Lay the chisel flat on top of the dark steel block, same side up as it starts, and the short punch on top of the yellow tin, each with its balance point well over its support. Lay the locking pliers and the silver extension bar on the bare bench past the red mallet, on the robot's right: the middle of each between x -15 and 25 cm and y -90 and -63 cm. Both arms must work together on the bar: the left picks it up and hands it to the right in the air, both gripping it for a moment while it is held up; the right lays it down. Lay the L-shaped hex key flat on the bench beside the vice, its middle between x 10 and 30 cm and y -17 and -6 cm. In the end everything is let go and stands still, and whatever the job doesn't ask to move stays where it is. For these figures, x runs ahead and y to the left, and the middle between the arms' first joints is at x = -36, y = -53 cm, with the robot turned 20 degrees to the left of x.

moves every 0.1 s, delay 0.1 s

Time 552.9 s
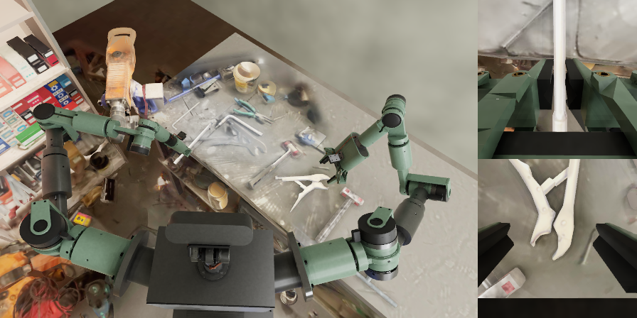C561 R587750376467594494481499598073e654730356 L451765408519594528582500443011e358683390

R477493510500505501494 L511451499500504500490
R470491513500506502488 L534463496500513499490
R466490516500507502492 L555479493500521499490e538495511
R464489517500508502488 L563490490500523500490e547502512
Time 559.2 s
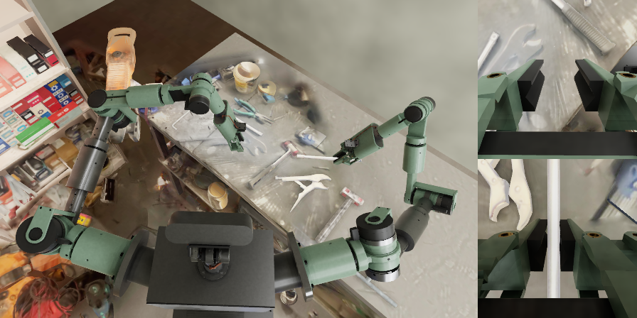C561 R605751392460592504507499600011e660733346 L508734397534594499494501400031e404671392

R539519499
R520526499
R507524499
R502519499
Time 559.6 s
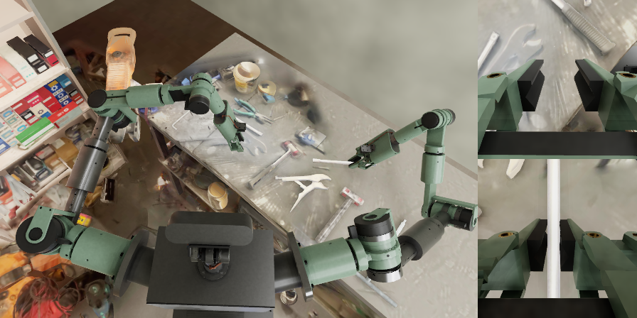C561 R620759392461592504508500600011e669732334 L508734397534594499494501400031e404671392

R500513500
R500509500
R500507500
R500505500
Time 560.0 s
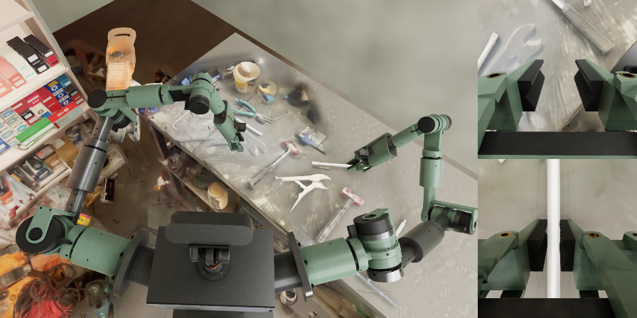C561 R620765392461592504508500600011e669734331 L508734397534594499494501400031e404671392

R500502500500500500519
R500501500500499500519
R500500500500500500517
R500500500500500500505
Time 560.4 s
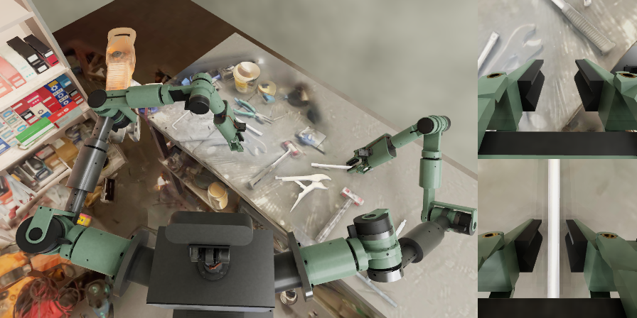C561 R620765392461592503508500600026e669734330 L508734397534594499494501400031e404671392

hold
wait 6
R500488500
R500477500
R494466505500505500500
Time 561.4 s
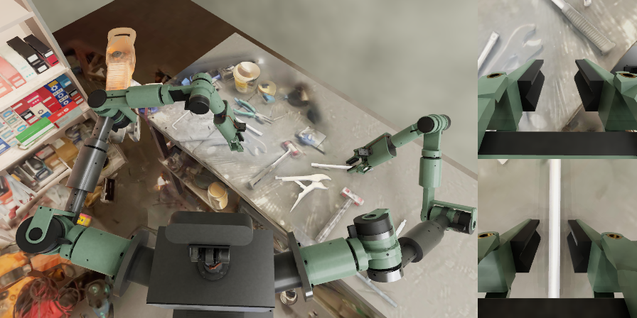C561 R619763392460592503507500600028e669733332 L508734397534594499494501400031e404671392

R489459509501510501500
R481472517503517502500
R476489522503523502500
R474497524503524503500
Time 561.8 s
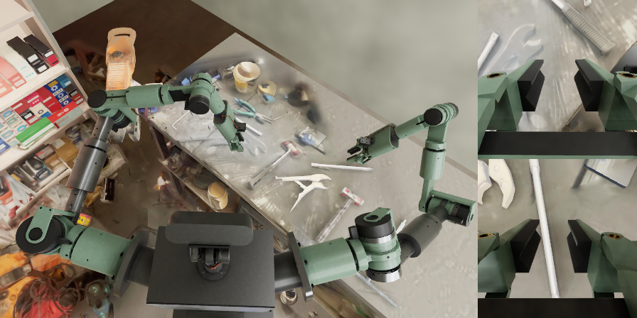C561 R614750397460591513529499596028e667730339 L508734397534594499494501400031e404671392

R473501523502524502500
R473502523502525502500
R473501523503524502500
R473501523503524502500
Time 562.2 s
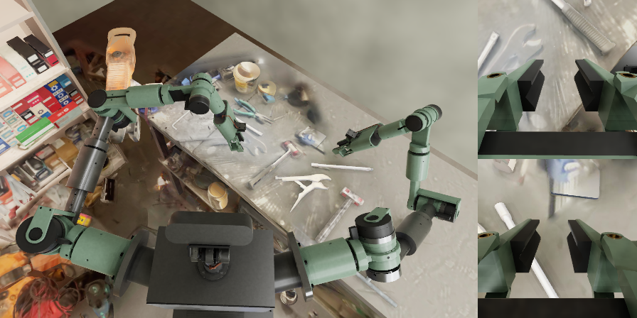C561 R604750407465589530563498578028e660736344 L508734397534594499494501400031e404671392

R473501524502525502500
R473502524502525502505
R473501523503524502505
R473501523503524502505
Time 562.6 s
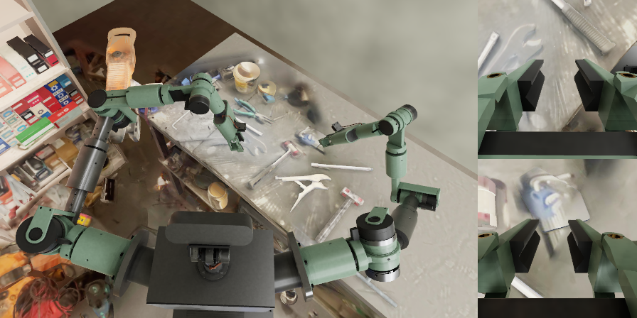C561 R593751417477587544588499548029e648740353 L508734397534594499494501400031e404671392

R473501523503525502500
R473501523502525502500
R472501523502524502500
R472500522503524502500
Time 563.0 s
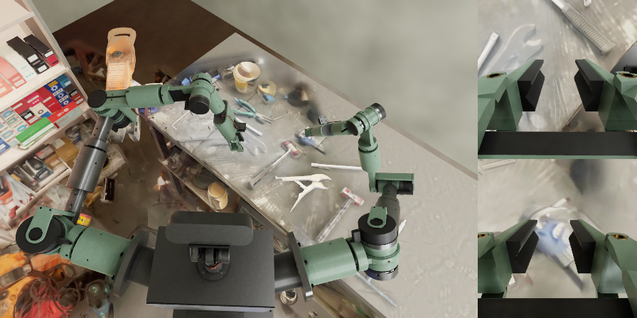C561 R582752427493584553599501512032e631742364 L508734397534594499494501400031e404671392

R473500522502524502500
R473501522502525502500
R472501522502525502500
R472501522502524502505
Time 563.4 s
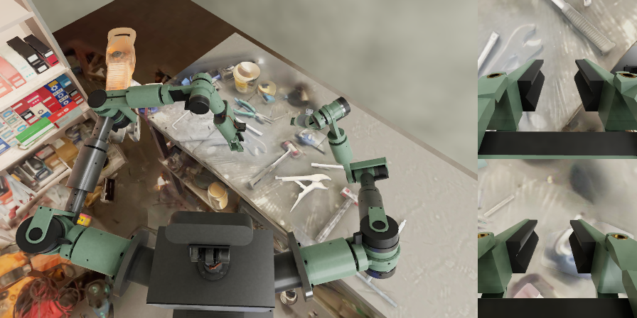C561 R572753437510583555596505474032e610740372 L508734397534594499494501400031e404671392

R472500522502525502505e440494507
R473500522502525502500e437492504
R471501521502525502500
R474501519502523502500
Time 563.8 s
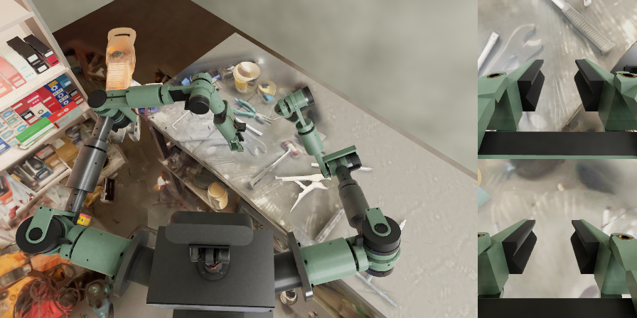C561 R561754447528582549579509440035e586737376 L508734397534594499494501400031e404671392

R476500517502520502500
R483500512501513501500
R488500507500508501500
R495500503500504500500
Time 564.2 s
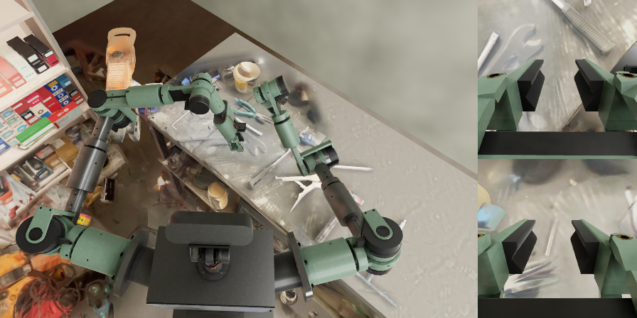C561 R553754454538582543560513421035e565732375 L508734397534594499494501400031e404671392

R498501499
hold
hold
hold
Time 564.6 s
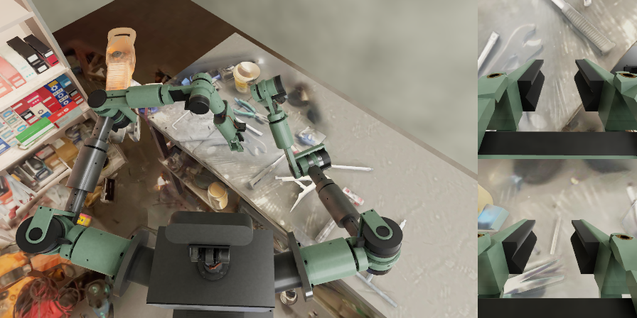C561 R552754454539582542559513421035e560732372 L508734397534594499494501400031e404671392

R502507504500497496491
R505514508499494491491
R506519508499494490485
R505521506499495492493
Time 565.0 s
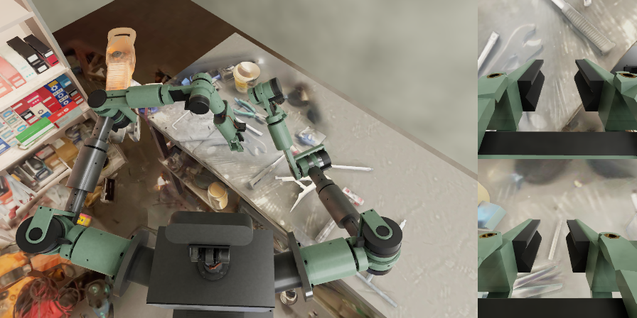C561 R553757456543579544565507424024e560734372 L508734397534594499494501400031e404671392

R502518503499497496495
R501514501
R500511500
R500509500
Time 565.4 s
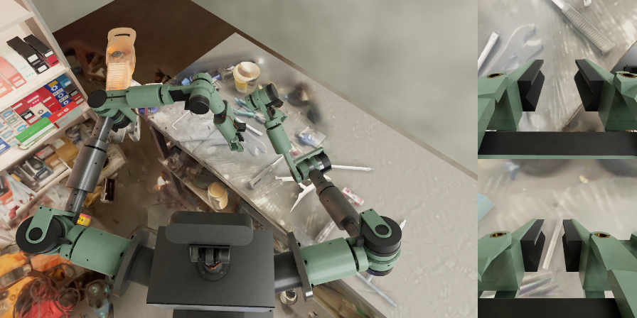C561 R554764457545577545568503427018e561737370 L508734397534594499494501400031e404671392

R500506500
R500504500
R500502500e496503496
Re496502496
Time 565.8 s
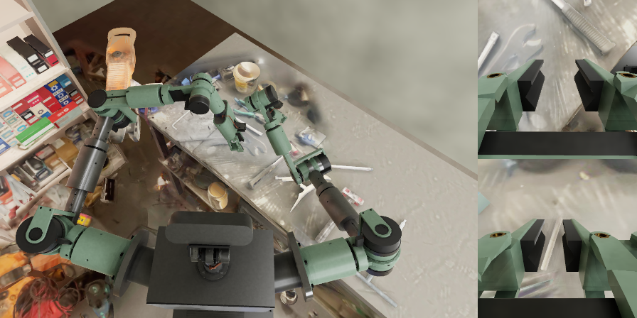C561 R554765457546577545568502427018e561738370 L508734397534594499494501400031e404671392

hold
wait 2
R500503500
R499504500
R499503500500500500482
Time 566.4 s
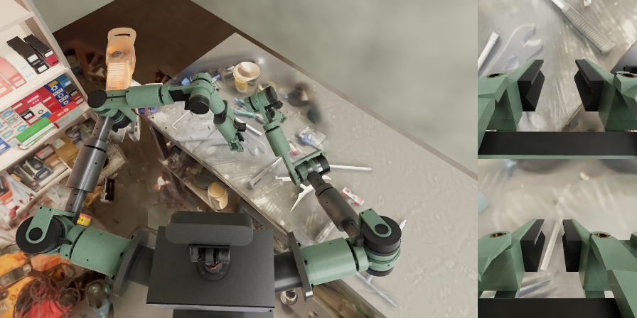C561 R554765457546576545568502427018e560738369 L508734397534594499494501400031e404671392

R500502500500500500482
R499507498499500501491
R500502498
hold
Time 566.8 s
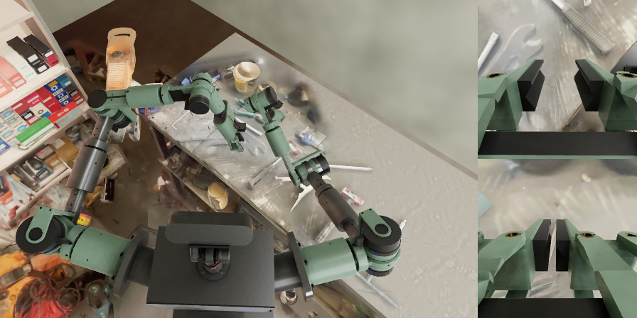C561 R554765458546576546568503427005e560739369 L508734397534594499494501400031e404671392

hold
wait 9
R499490499
R499478499
R497471505501492500496
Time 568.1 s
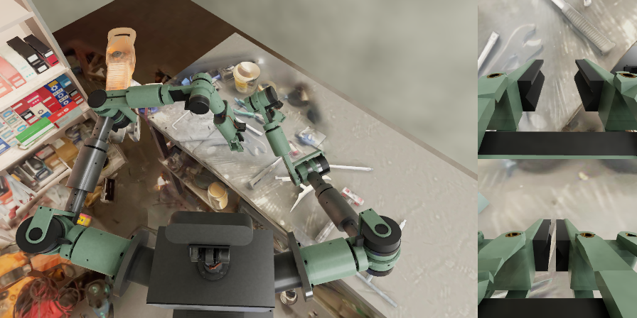C561 R555764457546577544568502426005e561738369 L508734397534594499494501400031e404671392

R494466512502484499496
R493477515502479499496
R492487517501476500496
R493495517501475500496
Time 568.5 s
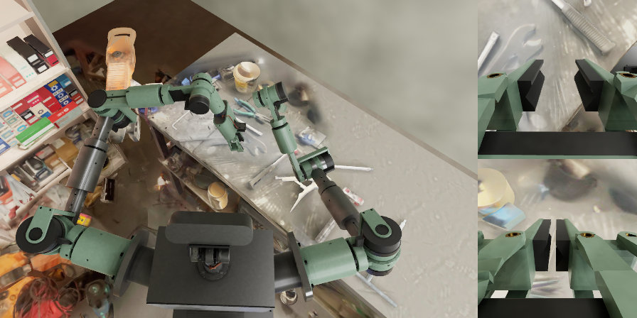C561 R552753462534575556584502446005e565737371 L508734397534594499494501400031e404671392

R493498517502475499496
R492499516502475499496
R492500516502475500496e521511497
R492500517501475500496e521508498
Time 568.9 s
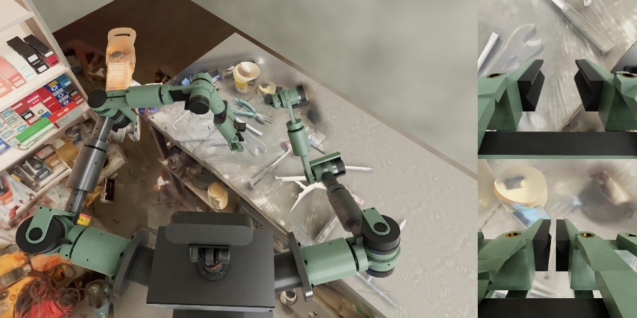C561 R548751469511574567598501483005e576742371 L508734397534594499494501400031e404671392

R491501517501476500496
R493499514502479500496
R495500511501482500496
R497500508500489500496
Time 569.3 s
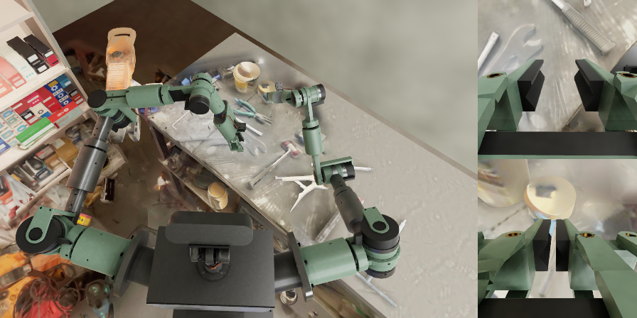C561 R544751475488572568598499517005e584744371 L508734397534594499494501400031e404671392

R499499505500494501496
R499500502
Re497501499
hold
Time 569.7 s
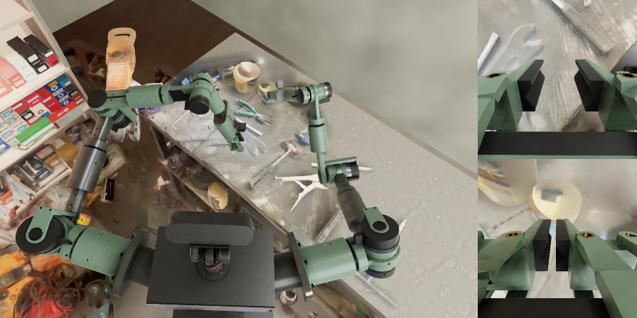C561 R544751477482572567597500525005e588743372 L508734397534594499494501400031e404671392

hold
hold
hold
R497500509
R494501519
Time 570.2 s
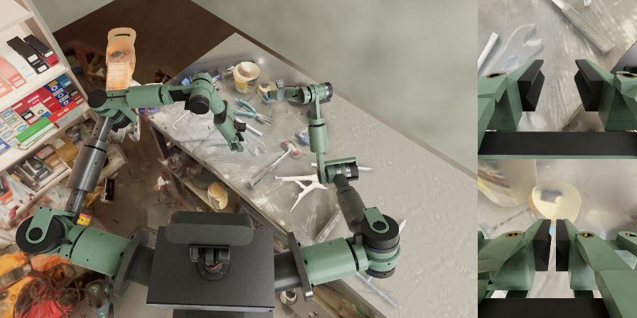C561 R544751478482572567597500525005e587742372 L508734397534594499494501400031e404671392

R492500529
R490501535
R491502530
R492503523
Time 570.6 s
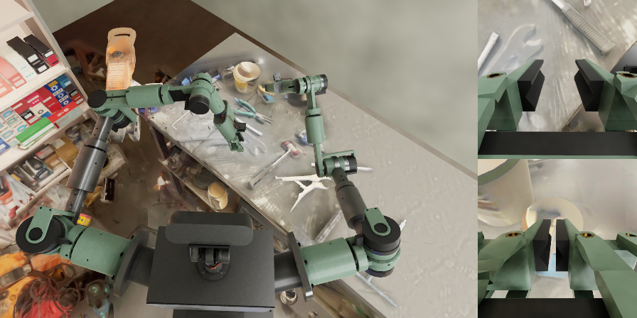C561 R541753492482572567597501525005e583736376 L508734397534594499494501400031e404671392

R495507514
R497509507e491501498
R499509503e492504496
R499507501
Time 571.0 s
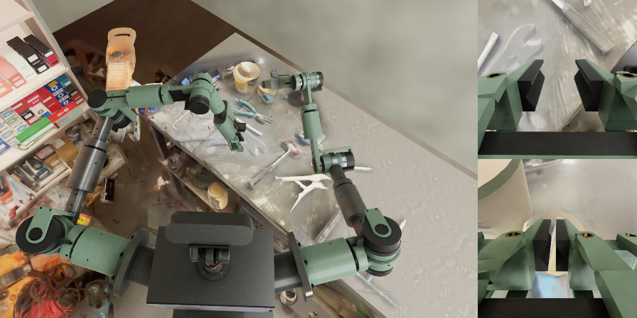C561 R540755496482572567597500526005e581733377 L508734397534594499494501400031e404671392

R500506500
R500505500
R500502500500500499518
R500501499500500499518
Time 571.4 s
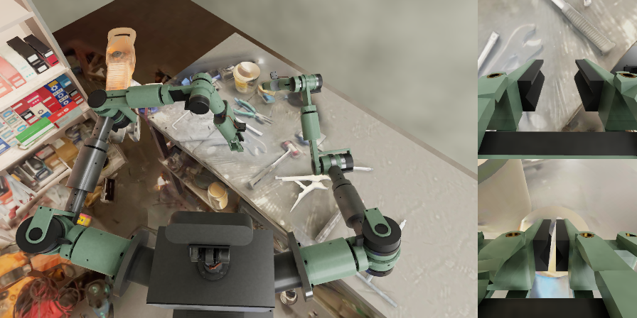C561 R540757496482572567597500525005e580735377 L508734397534594499494501400031e404671392

R500500500500500500516
hold
hold
hold
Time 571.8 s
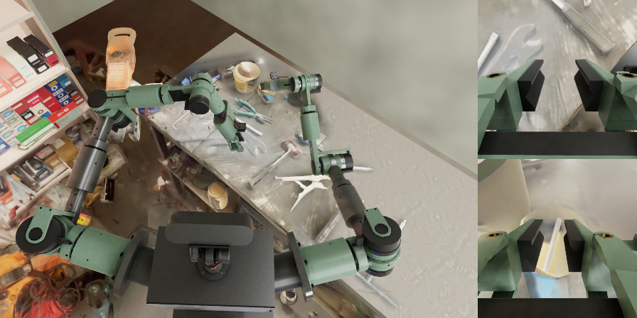C561 R540757496483572567597500525021e580734377 L508734397534594499494501400031e404671392

R500491499
R500481499
R503472490
R506465480
R508473471
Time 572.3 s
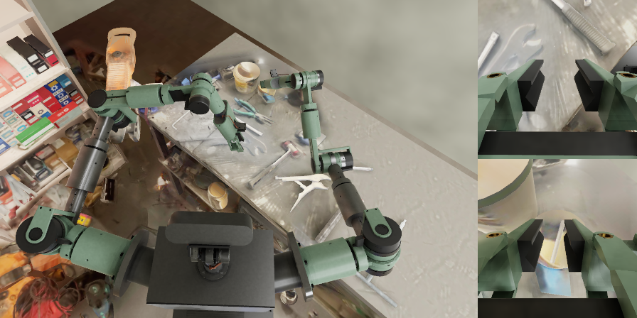C561 R539750492482573566596500526021e580733377 L508734397534594499494501400031e404671392

R511481467
R509490474
R506494483e498508495
R503496490e495506496
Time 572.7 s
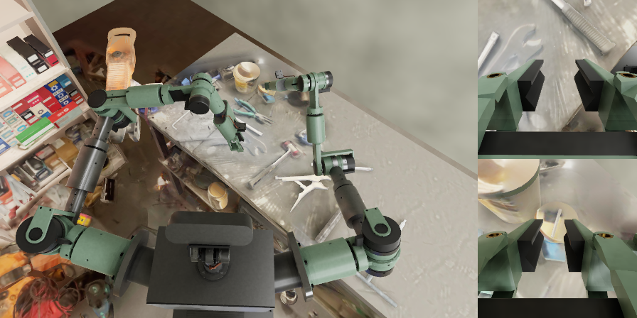C561 R544741481483572567597500525021e582736376 L508734397534594499494501400031e404671392

R503498495
R501499498
hold
hold
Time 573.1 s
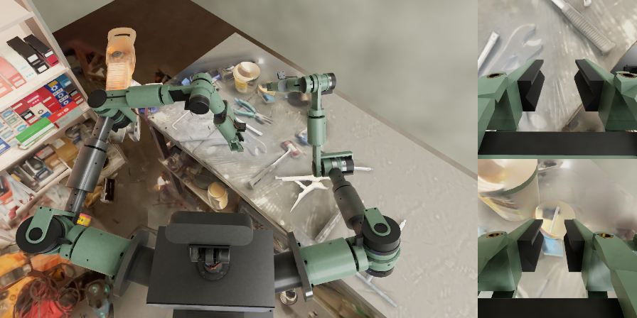C561 R544740479483572567597500525021e581736376 L508734397534594499494501400031e404671392

hold
hold
hold
hold
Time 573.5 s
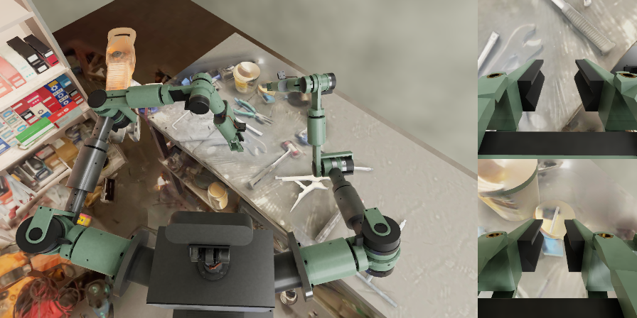C561 R544740479483572567597500525021e581736376 L508734397534594499494501400031e404671392

hold
hold
hold
hold
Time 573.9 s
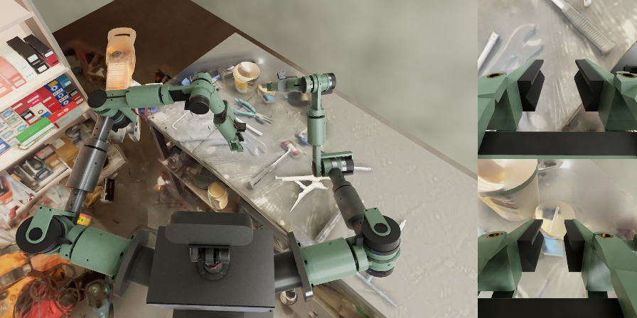C561 R544740479483572567597500525021e581736376 L508734397534594499494501400031e404671392

hold
hold
hold
hold
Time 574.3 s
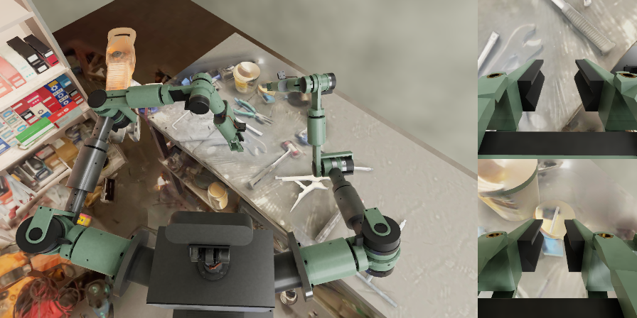C561 R544740479483572567597500525021e581736376 L508734397534594499494501400031e404671392

done
